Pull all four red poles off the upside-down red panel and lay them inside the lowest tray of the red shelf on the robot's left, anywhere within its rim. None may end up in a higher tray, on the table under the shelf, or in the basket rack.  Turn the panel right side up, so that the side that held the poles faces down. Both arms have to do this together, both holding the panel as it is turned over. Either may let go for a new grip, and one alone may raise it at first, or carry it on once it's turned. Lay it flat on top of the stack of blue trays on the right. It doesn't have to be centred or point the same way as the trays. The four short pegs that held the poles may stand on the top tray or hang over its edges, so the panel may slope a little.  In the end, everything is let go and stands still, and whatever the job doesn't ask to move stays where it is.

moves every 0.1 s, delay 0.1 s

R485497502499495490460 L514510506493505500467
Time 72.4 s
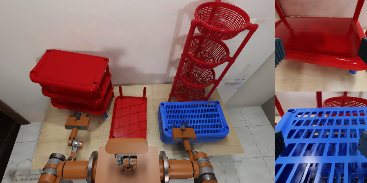C555 R590796378500537593600502499089e602794238 L397790401502534594600503497088e387804269

R468494504498489479460 L529518512488511500467
R453490506497484471460 L544518509480516500477
R444489508497480465469 L555518502472519501489
R443490510497478465481 L557502490473518502495
R444494510496476465493 L555493477472516504500
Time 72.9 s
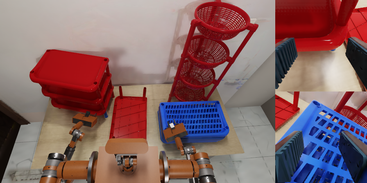C555 R570795380497546589585455527041e601800253 L416803401522569569596498472058e379802294

R448502512495474466500 L551487468475513506500
R453508513494474467500 L549481462479511507500
R459515514492473468500 L547483457482510507500
R462520515491471469500 L545485454484509508500
R468524516491470471500 L541490453485507510500
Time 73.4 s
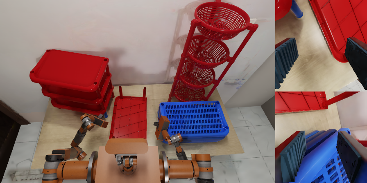C555 R546802386490564576520427565037e598805289 L440798378520595525589494454056e398795329

R471527516490470472500 L540493453487507510500
R475529516490469473500 L535498459489506508500
R478530517489467474500 L530502465491504508500
R481533516489466475500 L522503474494503506500
R483533517489466476500 L516504480496503504500
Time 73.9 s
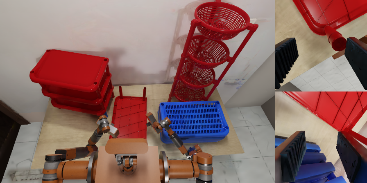C555 R534819393490585552443452567037e598797320 L457797355503600502584499446056e425792331

R489533515490467478500 L509502490
R491532515490466480500 L503500498
R495528513491470484500 L502499501e496498505
R498523511493476487500 L503499501e496498506
R499518508495482490500 L502498501
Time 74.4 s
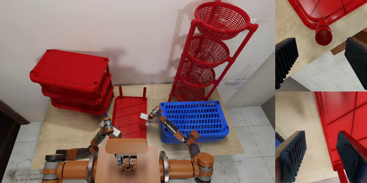C555 R530838401501596528402495521037e596786339 L459799351499600498583500445056e428792329

R498513505496486493500 L502498501
R498506503498492497500
R498501501
R498500499
R498501499
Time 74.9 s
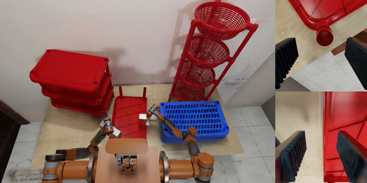C555 R530841402503597525400501509037e594783343 L459798351499600499583500445056e428791329

R498501500
R497500500
hold
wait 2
R499506500 L503510500
R498512500 L505519501
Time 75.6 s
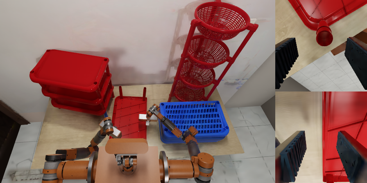C555 R530841403502597525400500508037e594783343 L460799351500600499583499445056e427792329

R499518500 L503528500
R499522499 L501534500
R500520499 L499531499
R500516499 L498527499
R500510499500500500486e495507491 L499517499500500501487e497507486
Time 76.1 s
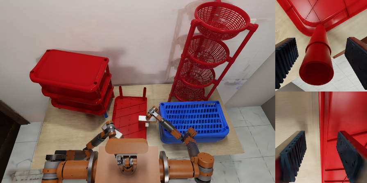C555 R529851403502597526400500508037e592785340 L462815352501600499583499445056e417797324

R500506499500500500486e494507492 L498508499500500501487e504505488
R499503499500500500471 L500503498499500500472
R499501500500500500476 L500501500500500500476
R500500500500500500486 L500500500500500500486
L500500500500500500493
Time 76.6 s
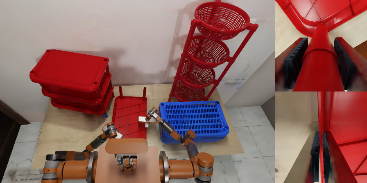C555 R529853403502597526400500508004e591787338 L461817351499600499583500445029e417798321

L500500500500500500493
L500500500500500500493
L500495500
L500490500
L501483501500500500484
L501476500e523493505
L501472501e526491506
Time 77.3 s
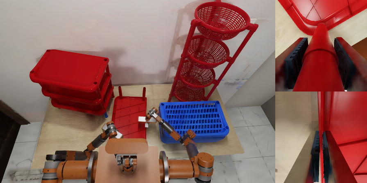C555 R528853403502597526400500507003e591787338 L461812351498600499583501445029e420797323

L502471500
L502483501
L502496501
hold
hold
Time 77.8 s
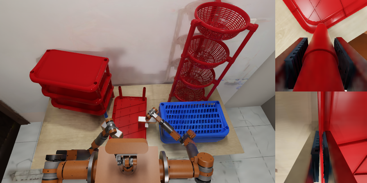C555 R528853403502597526400500507003e590787338 L462803352499600499583500444029e426793326

L488495510501500496490
L476490520502500493490
R496498497500504500498 L465485528503500490490
R492496494500508500498 L457482534504500487490
R487497490500514500498 L453481536507499487490
R484499487500518501497 L451481536508497488490
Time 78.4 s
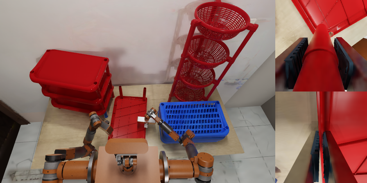C555 R526852401506596526402501518004e586788338 L443795366520598505581486443029e413793331

R481500486500518501497 L451481535509497488490
R482500486500517500498 L450481534511497487490e450496503
R485501489500514501498 L447483533513496487490e449500493
R488503492500510501498 L445485532515495489490
R494502496500505500498 L445489531519493489490
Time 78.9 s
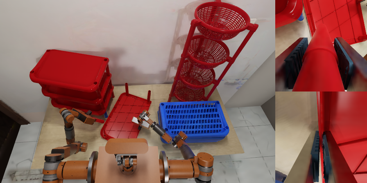C555 R517852395512597523410500544004e576789335 L417784386543586529579480442029e391793330

R498500498 L444493530521492489490
L444503530520490491490
L446509531521489493490
L448517530521489494490
L449522531520488494490
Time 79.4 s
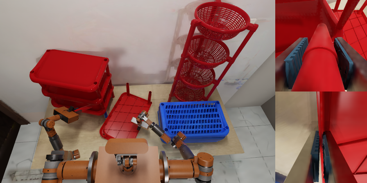C555 R517852394512597523411500546003e574789335 L390784403547560565585489449029e383799313

L453525533519487495490
L457526534519488496490
L461527539518487497490
L465529542517487497490
L478527542513490498490e509498510
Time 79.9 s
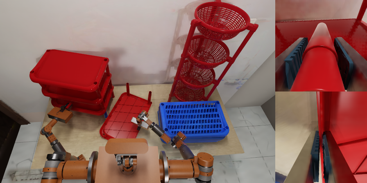C555 R517852394512597523411500546003e574789335 L366797424532526591595498468029e394803304

L485525544509491499490e503496517
L494522537505495499490
L501520530
L504514521
L504509515
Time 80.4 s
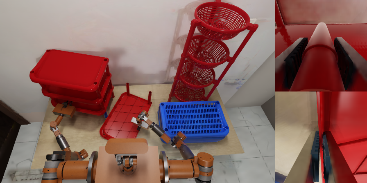C555 R517852394512597523411500546003e574789335 L362809443522514596597499478029e396801311

L502504507500500500521
L500500502500500500521
L500500500500500500514
hold
hold
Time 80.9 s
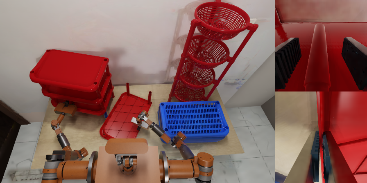C555 R517852394512597523411500546003e574789335 L362811446522514596598499478049e396800313

hold
L495494485
L490488469
L488485454
L488482443
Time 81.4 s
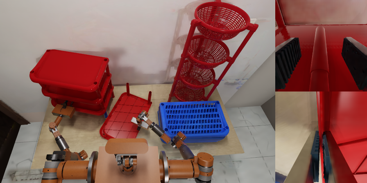C555 R517852394512597523411500546003e574789335 L360807437522514597597499477049e396802307

L493481439499500501505
L498483439497501501505
L505484438491504502500e485503450
L509486438487506503500e475499450
L525491446481511505500
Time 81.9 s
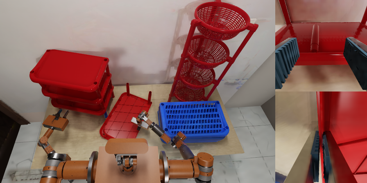C555 R517852394512597523411500546003e574789335 L359796404526522594596498473053e392805285

L542498453475515506500
L551500469475516506500
L560504480474517505500
L562503488476517506500
L562504493478516506500
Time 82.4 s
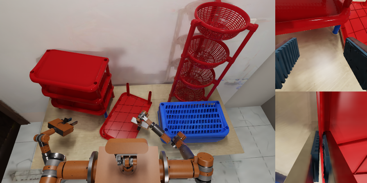C555 R517852394512597523411500546003e574789335 L385797384545565561585488449053e374801285

L564504493480514506500
L565501492481514507500
L563499489484512508500e512489559
L564497487487511509500e524490554
L563498483490509510500
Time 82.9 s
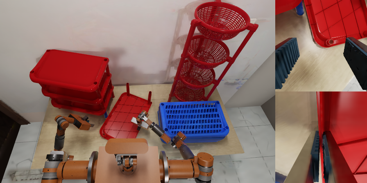C555 R517852394512597523411500546003e574789335 L418799377544587521574478436053e374796315

L562495481492507510500
L562495478493507510500
L561495477495506510500
L561496474496506511500
L560497473496505511500
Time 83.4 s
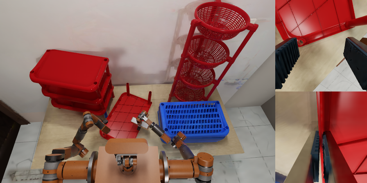C555 R517852394512597523411500546003e574789335 L450798365525597503570484431053e401792333

L558498473498504511500
L555498473499504511500
L546500476499503509500
L540501479500503507500
L529501484500502506500
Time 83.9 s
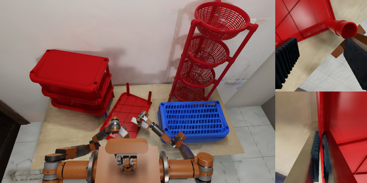C555 R517852394512597523411500546003e574789335 L479798350503600499568497427053e431787335

L521501489500501505500e525495491
L511500494e514498493
L504500497
hold
hold
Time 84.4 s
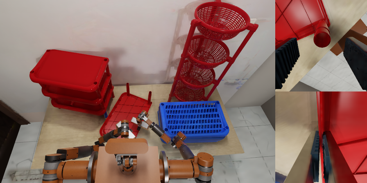C555 R517852394512597523411500546003e574789335 L485799347499600499567500426053e439785333

L501509501
L502518501
L501527500
L501534500
L499532499e491516479
L498527499e497515475
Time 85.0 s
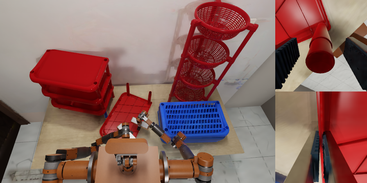C555 R517852394512597523411500546003e574789335 L486811347499600500567500426053e433789331

L500517497499500500490
L500508498499500500490
L500504500500500500473e503504490
L500501500500500500476e504503491
L500500499500500500485
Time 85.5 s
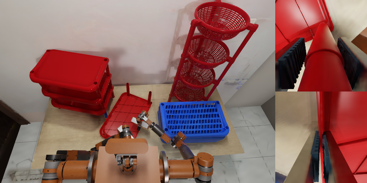C555 R517852394512597523411500546003e574789335 L486818347499600499567499426028e432793323

L500500500500500500493
L500500500500500500494
L500500500500500500494
L500495500500500500504
L500490500
L500483500500500500490
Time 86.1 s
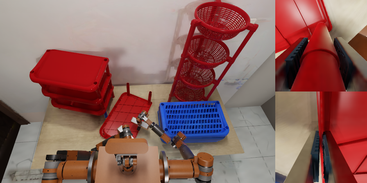C555 R517852394512597523411500546003e574789335 L486816347499600499567500426028e434793323

L501476500e522494495
L501472500e525492495
L502471499
L502483501
L502496501
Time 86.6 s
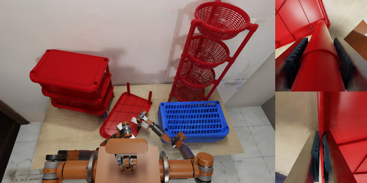C555 R517852394512597523412499547003e574789335 L486804347498600499567500426028e442789323

hold
hold
L488496508500500496490
L476491517500500492490
R497499492500502500498 L463488526501499490490
R494497485500503500498 L456485532502498487490
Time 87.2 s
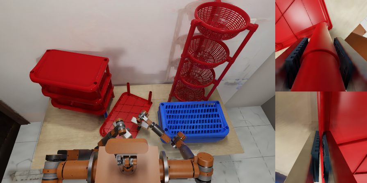C555 R517852393512597523412500548003e573790334 L477800353510600499567493426028e436790326

R490498476500504501498 L452485533504497486490
R488500469500506500498 L451484532504497486490
R487501467500506500498 L450485532505497486490
R486500467500505501498 L449484532507496486490
R489502473499504500498 L447486531508495487490
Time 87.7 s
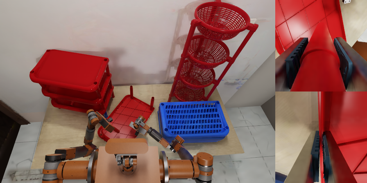C555 R513852380515596522418500557003e570793328 L454792369534594507566481428028e418792331

R492504480499503500498 L447487530509495488490
R495502490 L446488529511494489490
R498500497 L445489529513492488490
L443493528515490489490
L442497526516489491490
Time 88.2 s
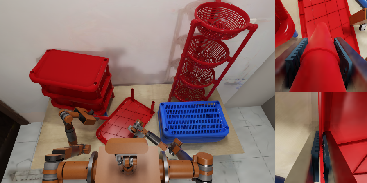C555 R510853373516597521420500561003e568795324 L426785387554579531569480430028e398795328

L443504526517487492490
L444510526517486493490
L447515527518485494490
L450518531519484494490
L455522534518484494490
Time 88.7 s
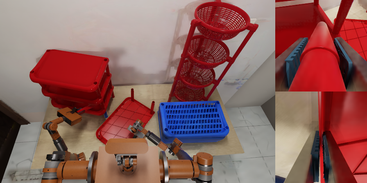C555 R510853373516597521420500561003e568795324 L396787404550552569583493445028e393802308

L458526536518484495490
L465528539517484496490e527503487
L469527543517484496490e524500497
L480526542513488497490
L488524542508490498490
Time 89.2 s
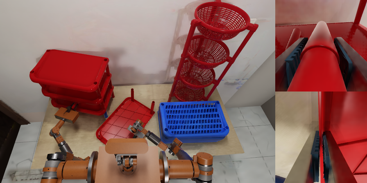C555 R510853373516597521420500560003e568795324 L375802428527519594596500473028e406804301

L496520536505494499490
L502517529
L503514521
L504509514
L503505506500500500521
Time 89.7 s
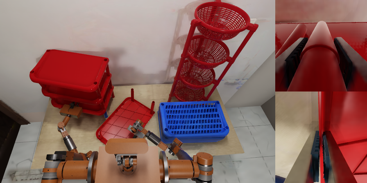C555 R510853373516597521420500560003e568795324 L375811442522514597597500478028e408802309

L501499502500500500521
L500500500500500500514
hold
hold
hold
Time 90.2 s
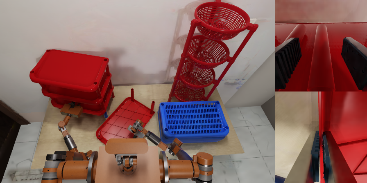C555 R510853373516597521420500560003e568795324 L376811443522514597597499478048e408802309

L495494485
L490489470
L488485456
L488483445
L492482441499500502505
L497481441499501504505
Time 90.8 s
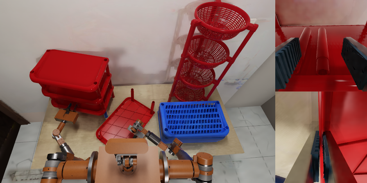C555 R510853373516597521420500560003e568795324 L371802422523514596597500477050e408804295

L504479441500504509500e491503445
L510482441500506514500e485500441
L528489450501511522500
L544491461503516529500
L553497479504519530500
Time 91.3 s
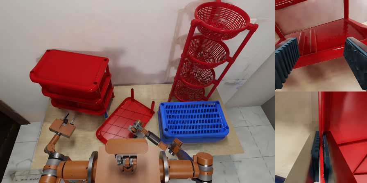C555 R510853373516597521420500560003e568795324 L382792391533520592586534462053e405805270

L559501493505520530500
L561503503507519529500
L562505510508519528500
L563505515507520527500e500504520
L561505518507519526500e499504526
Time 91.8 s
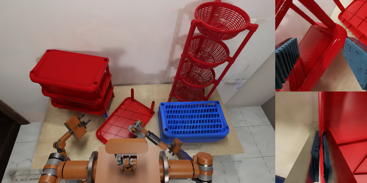C555 R510853373516597521420500560003e568795324 L411795392549533581541573445053e405805269

L561505521508519526500
L559504524508518526500
L558503528506517525500
L556502531506516525500
L553501535506516526500e500493559
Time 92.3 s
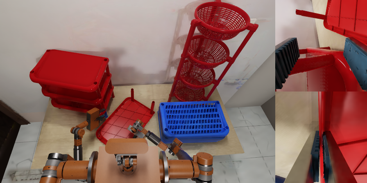C555 R510853373516597521420500560003e568795324 L445799406553552567475585454053e409805294

L551502538504516526500e496488565
L547500542504516526500
L543499546504515526500
L542497548504514526500
L540496550504514526500
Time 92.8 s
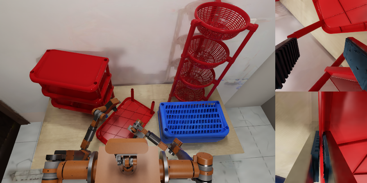C555 R510853373516597521420500560003e568795324 L468801426542570557430566471053e412795325

L538498550503514526500
L536494552503513527500e520442564
L533493550504513526500e525437555
L531492549504513525500
L525493538503510520500
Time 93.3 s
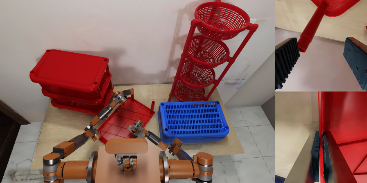C555 R510853373516597521420500560003e568795324 L487801453518582554403523497053e424769357

L517495528503508516500
L513496519502506511500
L509496513501504508500
L504498506501502504500
L501498501
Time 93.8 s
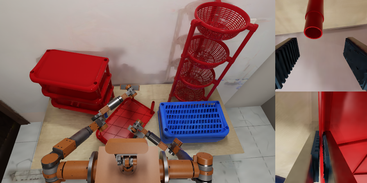C555 R510853373516597521420500560003e568795324 L495798465506582556401500510053e438748365

hold
hold
hold
L502510500
L504519500
L503529499
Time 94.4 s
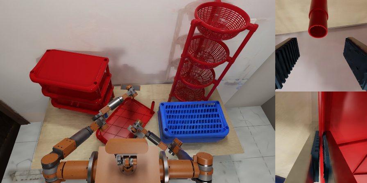C555 R510853373516597521420500560003e568795324 L496802465506582556400500510053e440748365

L502536499
L501533499
L499528499
L499517499500500501490
L500508499500500501490
